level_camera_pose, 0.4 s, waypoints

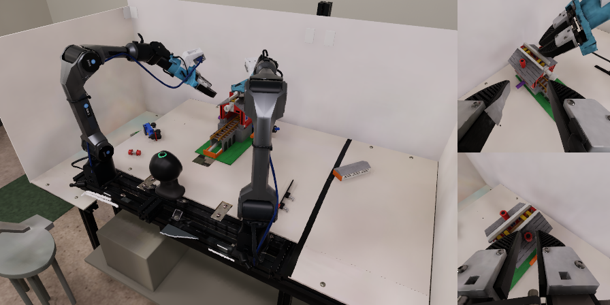R 77 521 1126, -15 71 69, 97 -1 23, 27. L -70 494 1125, 75 63 21, 27 0 -96, 69. Camera 840, 0 57 82, 100 0 0
R519630531485571569597499523027 L482623531575563521527500404069

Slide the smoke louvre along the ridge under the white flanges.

R523621523487571570598499520063 L482623531575563521527500404070
